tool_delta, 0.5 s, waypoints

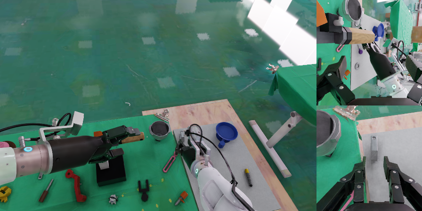R 166 713 423, -4 64 77, 100 0 5, 30. L -42 519 302, 71 50 49, 49 -86 17, 96. Camera 763, 6 75 65, 100 -7 0

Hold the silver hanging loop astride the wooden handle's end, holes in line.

R491500538502498498499 L500500500500500500500
